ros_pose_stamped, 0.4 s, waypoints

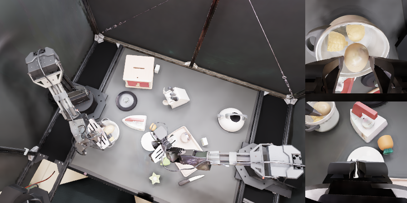R -79 54 91, 16 65 -74, 85 -48 -23, 0. L -95 291 60, 32 -6 -95, 52 84 12, 44. Camera -175 27 1064, 29 10 -95, 34 -94 1
right_pose: {position: {x: -0.0795, y: 0.0538, z: 0.0910}, orientation: {x: -0.825, y: -0.437, z: -0.238, w: 0.267}}
right_gripper: {position: 0.0000}
left_pose: {position: {x: -0.0952, y: 0.2909, z: 0.0596}, orientation: {x: 0.279, y: 0.946, z: 0.017, w: 0.163}}
left_gripper: {position: 0.0437}

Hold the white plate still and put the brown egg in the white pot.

right_pose: {position: {x: -0.0794, y: 0.0538, z: 0.0910}, orientation: {x: -0.826, y: -0.436, z: -0.237, w: 0.267}}
left_pose: {position: {x: -0.0896, y: 0.2892, z: 0.0394}, orientation: {x: 0.275, y: 0.947, z: 0.016, w: 0.163}}
left_gripper: {position: 0.0315}
